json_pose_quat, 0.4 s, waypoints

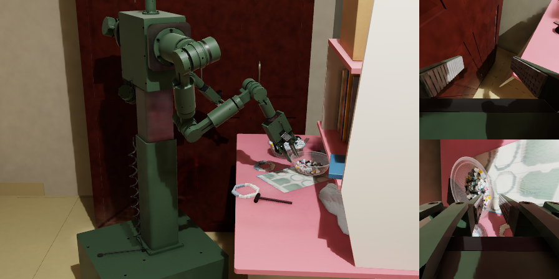R 492 -416 93, 52 2 -85, -85 -2 -52, 30. L 568 240 103, 71 4 -70, 1 -100 -4, 85. Base. Head -49 46. Camera -732 -1943 869, 45 83 -34, 88 -48 0
{"right": {"position": [0.492, -0.416, 0.093], "rotation": [0.196, -0.689, 0.672, -0.188], "gripper": 0.030}, "left": {"position": [0.568, 0.240, 0.103], "rotation": [0.019, -0.922, 0.000, -0.386], "gripper": 0.085}, "base": [0.000, 0.000, 0.000], "head": [-0.859, 0.799]}

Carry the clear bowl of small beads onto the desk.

{"right": {"position": [0.511, -0.419, 0.063]}, "head": [-0.858, 0.799]}
